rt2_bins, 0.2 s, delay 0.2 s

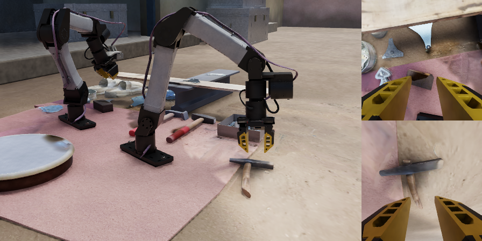R 168 -526 66, -12 -17 -98, 55 -83 8, 44. L 225 334 148, 42 5 -90, 14 -99 1, 44. Camera -660 -1143 454, 63 72 -29, 75 -66 0

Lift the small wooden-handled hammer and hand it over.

0 128 128 129 128 128 128 136 128 128 128 128 128 128 137
